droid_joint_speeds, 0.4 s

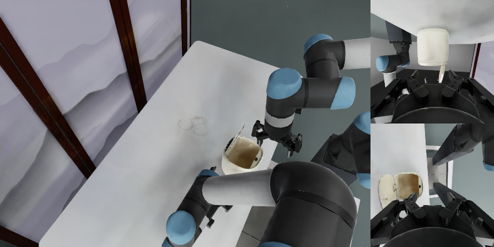R joints -160 -103 117 -94 -86 112, 267 9 235, -18 0 -98, -98 4 18, 85. L joints -182 -64 121 -56 -174 0, 372 124 135, -14 -99 0, 99 -14 0, 85. Camera 296 522 1017, 28 -49 -83, -87 -48 -1

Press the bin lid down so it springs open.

[0.00, 0.00, 0.00, 0.00, 0.00, 0.00, 0.00, 0.00, 0.00, 0.00, 0.00, 0.00, 0.00, 0.00]
